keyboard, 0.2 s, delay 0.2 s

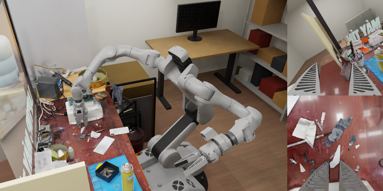R -453 1260 1429, 0 100 0, -98 0 -20, 28. L 162 864 712, -87 29 -41, -22 52 83, 99. Base. Camera 1275, 0 56 83, 100 0 0

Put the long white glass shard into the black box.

R> r12 x2 L> z2
